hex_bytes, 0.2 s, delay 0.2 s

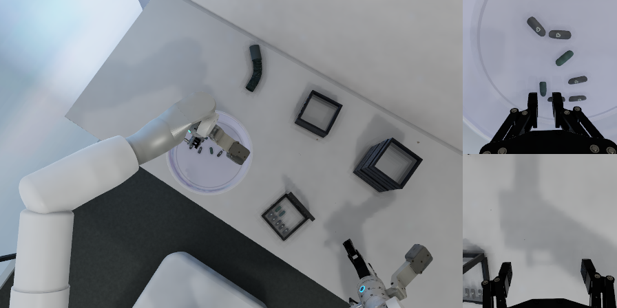R 310 1061 -109, 8 93 37, 63 24 -74, 72. L -71 1132 198, 0 100 0, -55 0 -83, 16. Camera 1158, 0 99 13, 100 0 0

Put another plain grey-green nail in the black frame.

8008008008008008000008037FA8768027FE73FC73
